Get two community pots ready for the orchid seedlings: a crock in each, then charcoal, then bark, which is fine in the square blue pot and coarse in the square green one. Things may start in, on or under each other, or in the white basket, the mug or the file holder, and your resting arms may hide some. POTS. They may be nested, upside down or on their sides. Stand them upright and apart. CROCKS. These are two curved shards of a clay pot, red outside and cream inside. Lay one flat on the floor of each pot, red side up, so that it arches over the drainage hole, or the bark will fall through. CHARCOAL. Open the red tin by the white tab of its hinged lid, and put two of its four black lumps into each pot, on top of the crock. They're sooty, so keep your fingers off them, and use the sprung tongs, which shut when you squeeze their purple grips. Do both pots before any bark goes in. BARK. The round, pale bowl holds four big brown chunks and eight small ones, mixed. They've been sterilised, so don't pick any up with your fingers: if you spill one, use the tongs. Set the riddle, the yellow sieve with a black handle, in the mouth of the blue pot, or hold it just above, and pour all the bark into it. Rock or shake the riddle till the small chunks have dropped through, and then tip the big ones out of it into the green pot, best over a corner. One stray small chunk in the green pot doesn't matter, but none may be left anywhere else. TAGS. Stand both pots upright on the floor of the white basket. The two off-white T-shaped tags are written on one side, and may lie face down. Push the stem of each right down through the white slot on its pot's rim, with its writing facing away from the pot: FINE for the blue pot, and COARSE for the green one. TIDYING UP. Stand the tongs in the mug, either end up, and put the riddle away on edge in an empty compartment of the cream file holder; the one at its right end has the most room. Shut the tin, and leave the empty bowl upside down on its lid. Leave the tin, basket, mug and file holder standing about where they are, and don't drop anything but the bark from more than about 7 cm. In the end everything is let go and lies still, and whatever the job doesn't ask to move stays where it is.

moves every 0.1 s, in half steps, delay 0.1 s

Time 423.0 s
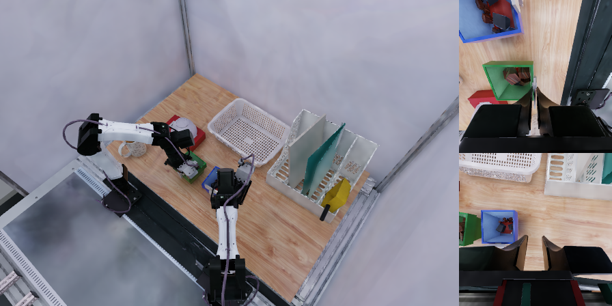C557 R510772383539567563584501446031 L446784411525594479434501425004

L503516501
L503510501
L503508501
L501506502
L501506502
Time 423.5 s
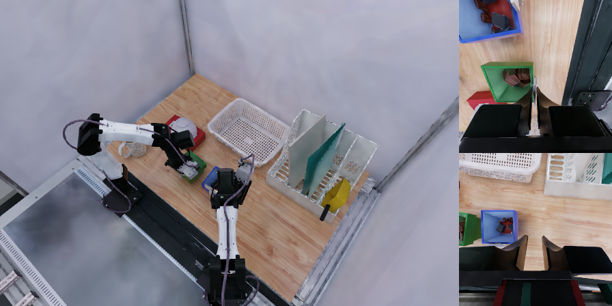C557 R510772383539567563584501446031 L446785411526594479434501425004

L501506502
L501506502
hold
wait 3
L500498500500500500526
L500498500500500500526
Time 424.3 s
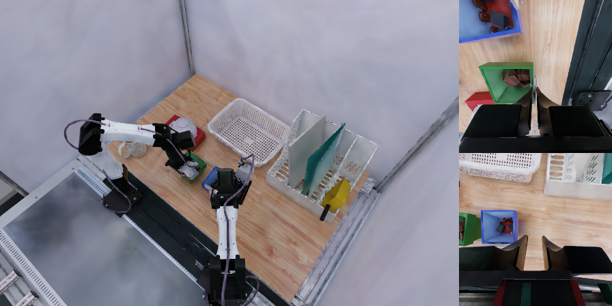C557 R510772383539567563584501446031 L446786411525595479434500425005

L500498500500500500522
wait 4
L500488500
L500478500
L498466501
L498452501
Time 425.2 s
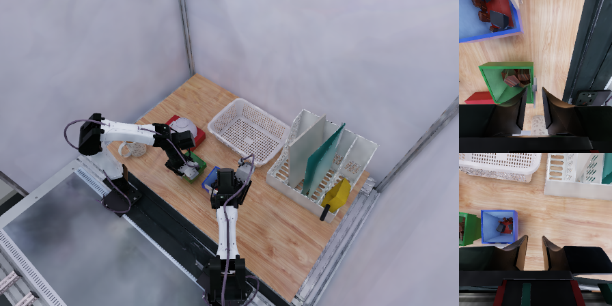C557 R510772383539567563584501446031 L446786412524595479434500425029

L498446501
L496444501
L492436498
L490426500
L488430501499486498500
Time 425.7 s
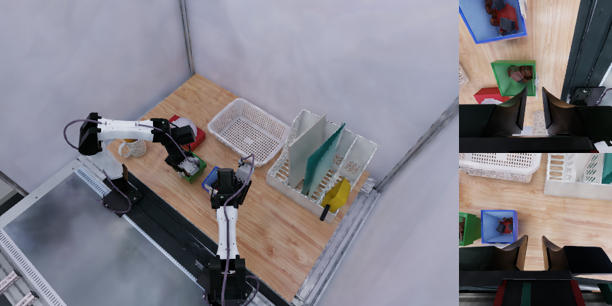C557 R510772383539567563584501446031 L448778412525594479434501425029

L487438502499474496500
L482458505499460491500
L485462510501452487500
L489470520503446483500
L492484524504442485500
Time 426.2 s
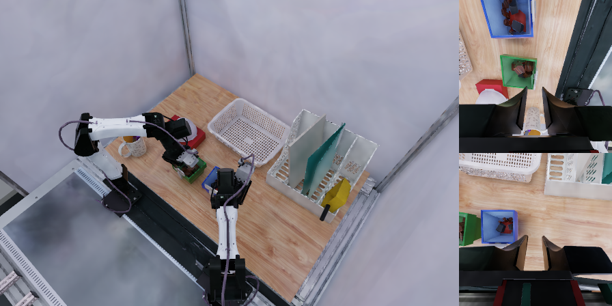C557 R510772383539567563584501446031 L447769412533593482446503416029

L495498528504440485500
L500502532506440484500
L502502532506440481500
L505500535507440478500
L506500537507438478500
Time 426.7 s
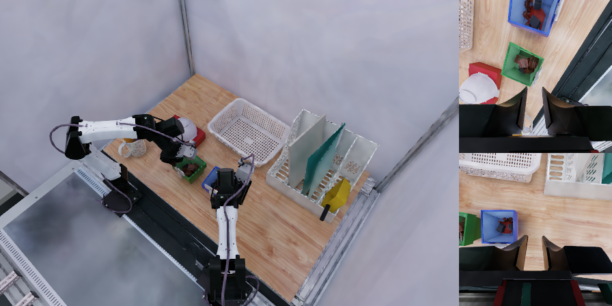C557 R510772383539567563584501446031 L445769415543590494475506403029

L507500539506438477500
R485506517 L508500540506438477500
R471514532 L509500542506438477500
R454522553 L508500543508438476500
R443514570507502500500 L508500543509440477500
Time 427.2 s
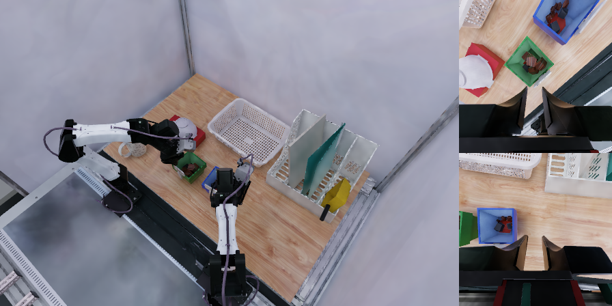C557 R508776384539570560585498447031 L444771419550586509507507400029

R457492568514504500500 L508498536508452480500
R463476571520508501500 L509496538508452480500
R470470566522508500500 L507498539508450480500
R474470558520508501500 L505496533509458482500
R482472544517506500500 L503498537508454480500
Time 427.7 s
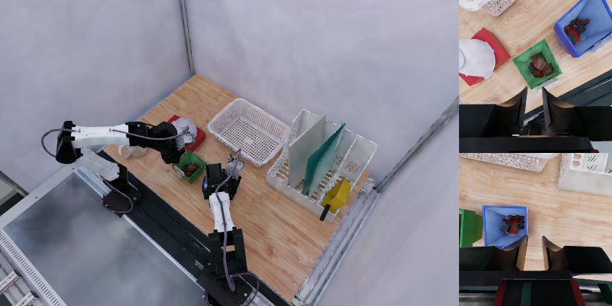C557 R501781391539572558585496448031 L444773423551582524533506406029

R493470532517506500500 L503496539509450477500
R495466528517504500500 L500500543509446477500
R495466528517504500500 L502498542510446479500
R494466526517504500500 L504496541510452479500
R494470523514502500500 L504494538511458480500
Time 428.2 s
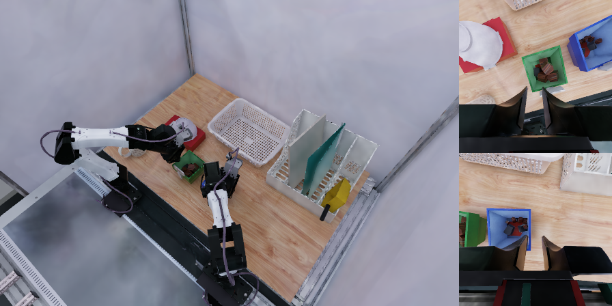C557 R500781394540570559585497447031 L443776428550579537556504417029

R494478516510502500500 L501496538510462483500
R498488508 L500494536510464483500
R501494502 L501494538510464483500
L500494532510470486500
L499492527509476489500
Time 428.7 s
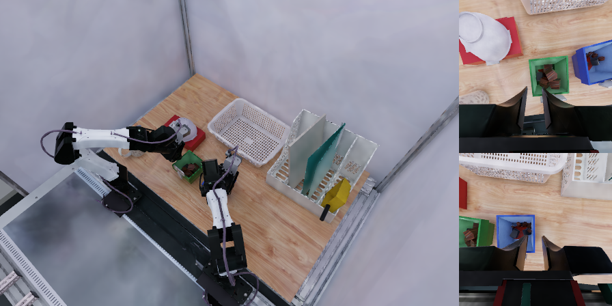C557 R499778396540567562584500445031 L443777431547575546569501427029

L500490524509482492500
L500492522510486493500
L499492520508488494500
L499492520509490496500
L498494516509492496500
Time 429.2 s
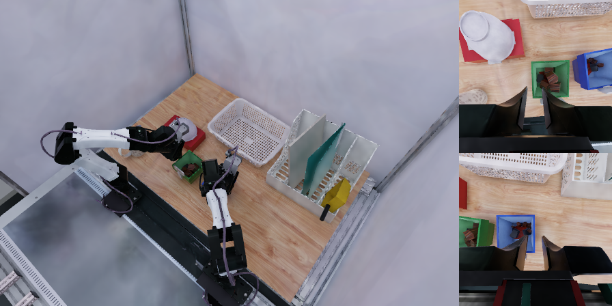C557 R499778396540567562584500445031 L443776432546574549573500431029

L498496511508494497500
L499496506
L501494502
L502494499
L501496497
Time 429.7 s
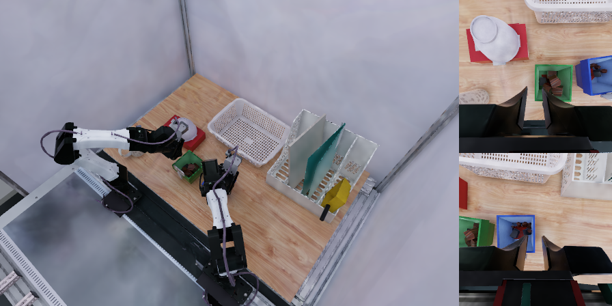C557 R499778397540567563584501445031 L443776434545571554576501435029

hold
hold
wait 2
R499510506500498500507 L507508500499502498509
R500516514503498501507 L515514504499502496509
R502524518 L516524506499504496505
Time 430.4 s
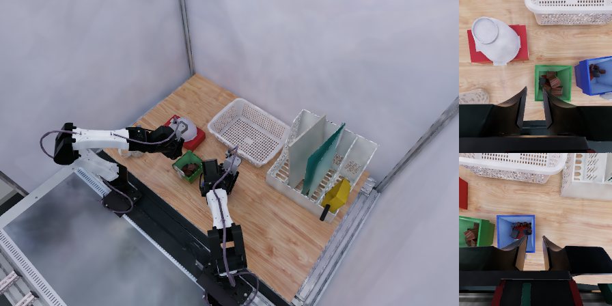C557 R499778397540567563584501445035 L443775435546570554576501435034

R503532522 L515532504
R506544520 L515536504
R510554515494496499500 L515538504
R511558512493496500500 L516538506498506501500
R509556513496496501500 L516538506498506501500
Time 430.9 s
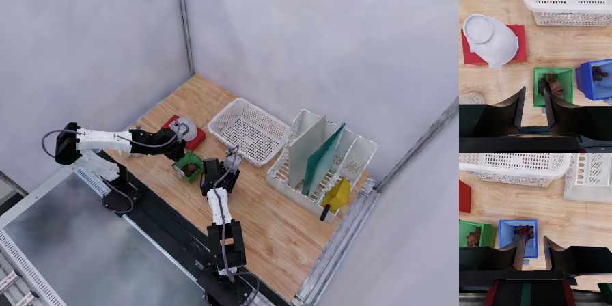C557 R499780400540565564584503445037 L445780436547569555576500435037

R509554513 L516536506498506501500
R508554512 L516536506497506499500
R510554510496496501500 L514534507497506499500
R508554509494498499500 L514536507498506501500
R506546505494498499500 L512526504498506501500
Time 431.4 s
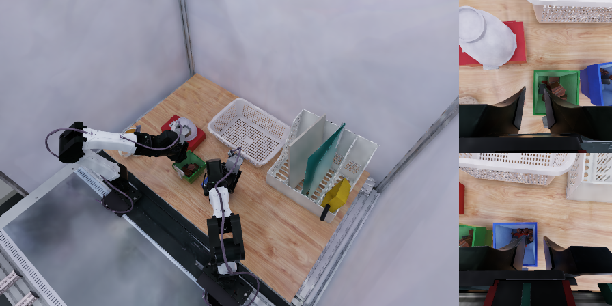C557 R501785402540566564584503446037 L446786437547569555576499435037

R506542501494498499500 L511526502498508501500
R506538498494498499500 L509524503498506501500
R508540494493498500500 L507526503497506502500
R507540493492498498500 L506526501496506505500
R506538491492498498500 L504524499496506505500
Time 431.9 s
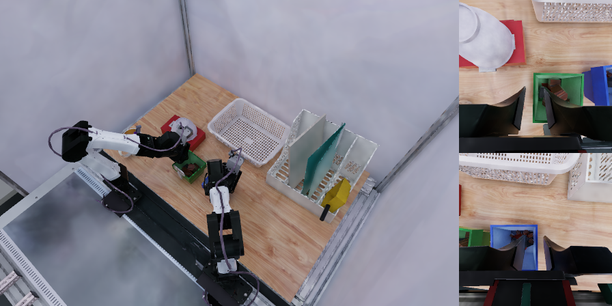C557 R502788403540566564584502445037 L447789439547569555576500435037

R504534492493496500500 L502526499496506505500
R503532493494498499500 L499526498496506505500
R503532493494498499500 L499524498496506505500
R503528493494498499500 L501518497496506505500
R501516497 L502514496498506504500
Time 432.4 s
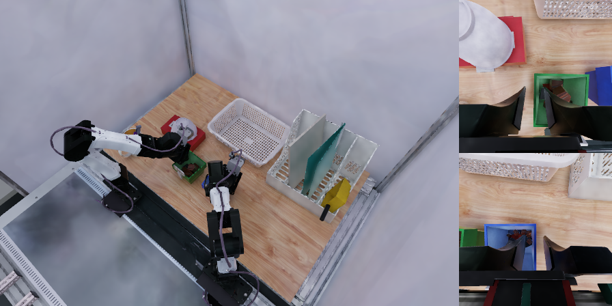C557 R502791403540567562584501446037 L447791439546570554576500435037

L502514496498506504500
R501498504 L502512496498506504500
L499512496498506504500
L499512496498504504500
L499508496
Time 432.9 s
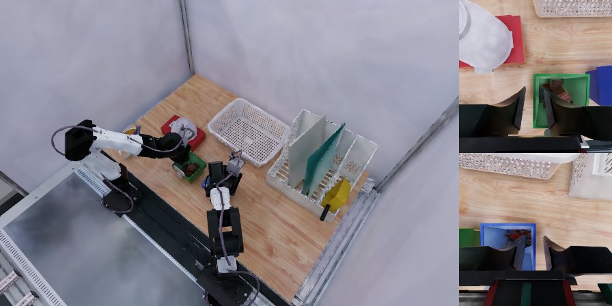C557 R502792403539567562584500446037 L447792439546571553575501434037

L500504500
hold
hold
hold
hold
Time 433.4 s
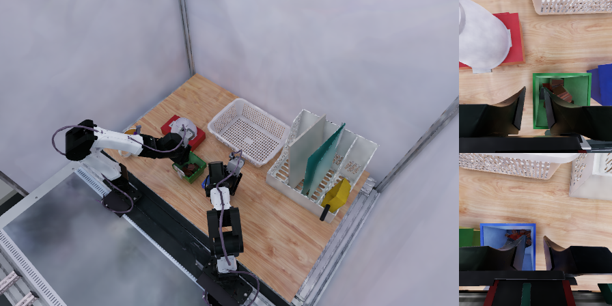C557 R502792403539568562584500446037 L447793439546571553574501433037

R499498498500500500463 L500500500500500500464
R499500498500500500463 L500500500500500500464
R499498498500500500477 L500500500500500500478
R501500497500500500493 L497502499498500501493
R501500497500500500493 L497502499498500501493
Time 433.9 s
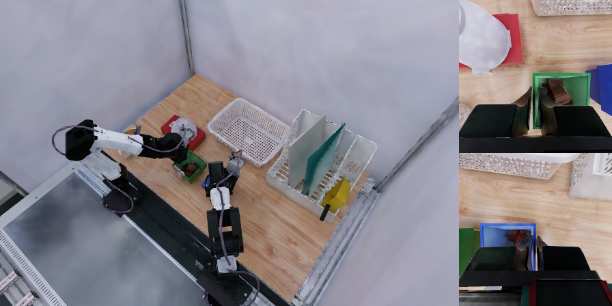C557 R502792403539568562584500446008 L448793439547571552574500433008

R501500497500500500493 L497502499498500501493
R501484497 L497486499
R501470497 L497472499
R501452497 L497454499
R499436498 L497436499
R499420503 L503422501
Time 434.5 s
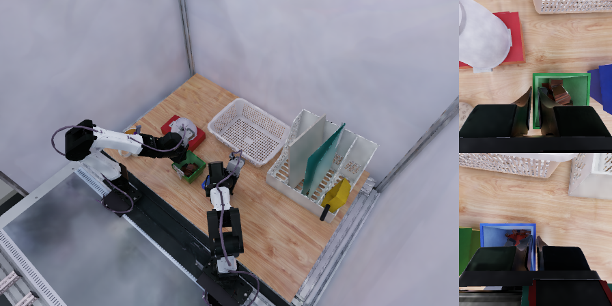C557 R502792401539569561584499446008 L446793438545573552574501433008

R498408511507500500493 L511408502503500493493
R498418516510500500493 L518416505504498488493
R498436516511500502493 L519432506505498487493
R499454513508500502493 L518448505504498488493
R498460511508500502493 L518454505504498488493
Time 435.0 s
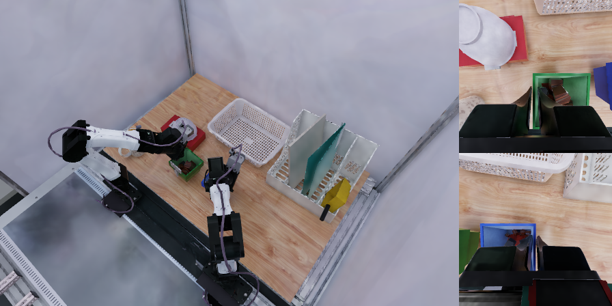C557 R502785401540570559584497447008 L445787438542575551574504433008

R498458516511500502493 L522452507504498485493
R497456521514500503493 L524450508506498484493
R497458521514500503493 L524452508506498484493
R498468516511500502493 L519464506505498487493
R500482507507500500493 L511482505503498493493
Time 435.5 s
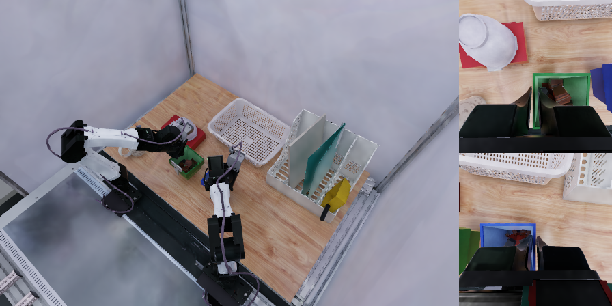C557 R502781402539569561585499447008 L446782439545573552574502433008

L504498502
R500504500
R500504500
R501504502
R500504500
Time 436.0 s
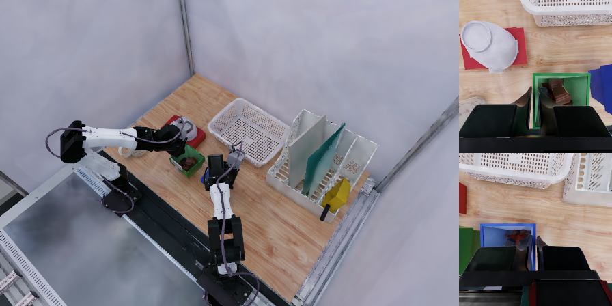C557 R502779402539568562585500447008 L447780439546572553575501433008

R501504502
R501504502
R500504500
R502506499
R501506497
